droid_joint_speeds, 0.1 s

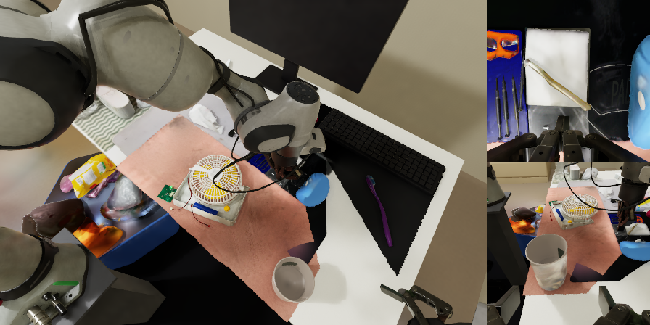R joints 52 -65 -94 -151 -19 123 -97, 350 -327 175, 7 82 -57, 100 -9 0, 88. L joints -19 42 -11 -100 10 140 -28, 577 -15 14, -1 -1 -100, -12 -99 1, 3. Camera 208 -137 715, 42 30 -86, 58 -81 0

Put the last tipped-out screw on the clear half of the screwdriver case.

[0.00, 0.00, 0.00, 0.00, 0.00, 0.00, 0.00, 0.00, -0.03, -0.01, 0.03, -0.02, 0.00, 0.03, 0.00, 0.80]
